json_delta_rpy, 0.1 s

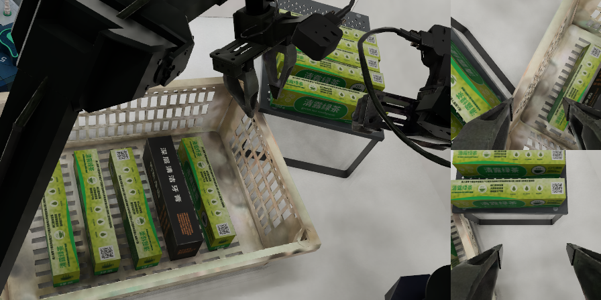R 248 -229 233, 56 -15 -82, -25 -97 1, 69. L 328 -80 193, -32 -28 -91, -59 81 -4, 52. Camera -118 201 713, 54 -31 -78, -18 -95 26

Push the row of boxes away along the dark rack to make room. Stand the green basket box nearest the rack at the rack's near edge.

{"right": {"position": {"x": 7.3, "y": 3.6, "z": -9.3}, "rotation": {"roll": 0.1, "pitch": 0.4, "yaw": 0.0}}, "left": {"position": {"x": -3.5, "y": 7.5, "z": -8.0}, "rotation": {"roll": -0.3, "pitch": -0.1, "yaw": -4.0}, "grip": 0.73}}
